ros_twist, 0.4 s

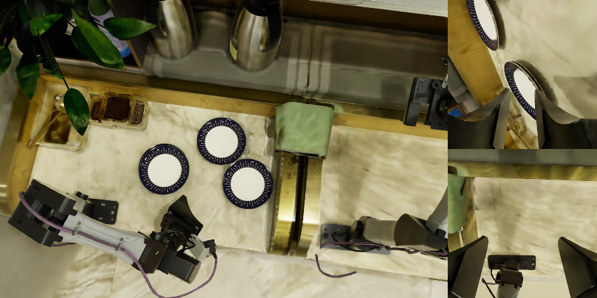R 276 -448 299, 46 1 -89, -1 -100 -1, 87. L 42 103 72, 70 -34 -63, -57 27 -78, 30. Camera -42 -21 1087, 24 3 -97, 11 -99 0

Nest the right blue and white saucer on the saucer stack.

right_twist: {linear: {x: 0.000, y: 0.000, z: 0.000}, angular: {x: 0.00, y: 0.00, z: 0.00}}
right_gripper: {position: 0.087}
left_twist: {linear: {x: 0.006, y: -0.104, z: -0.013}, angular: {x: -0.08, y: -0.23, z: -0.27}}
left_gripper: {position: 0.030}
